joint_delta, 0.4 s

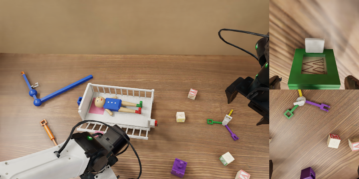R joints -8 103 100 -87 -1 40, 323 -298 192, -1 2 -100, -75 -66 0, 91. L joints -39 82 39 -45 -16 96, 190 153 35, 19 18 -96, -70 71 -1, 64. Camera 7 -5 703, 60 6 -80, 5 -100 -4

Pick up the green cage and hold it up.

L513509493516501520501
